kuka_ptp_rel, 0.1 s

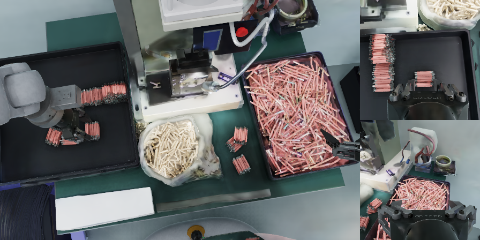R joints -120 72 70 135 19 -31 -38, 303 -332 169, 78 24 -57, 29 -96 0, 102. L joints 132 51 -44 -98 -58 4 28, 406 245 49, -2 -26 -97, -100 6 0, 40. Camera 100 65 1012, 29 -5 -95, -16 -99 0

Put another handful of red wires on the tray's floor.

L: PTP_REL {A1 -0.30, A2 -0.11, A3 0.08, A4 -0.12, A5 -0.12, A6 0.15, A7 0.01}
L: GRIP(25.5)
